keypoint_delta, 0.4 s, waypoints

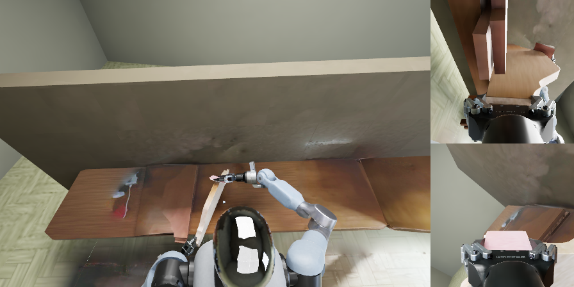R -24 1133 619, -97 21 10, 23 76 61, 91. L -128 1303 323, 70 -2 71, -4 -100 1, 87. Camera 1346, -2 79 62, 100 2 0

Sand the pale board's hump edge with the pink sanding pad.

R515547531509535526492474475 L500500500502541500498459501
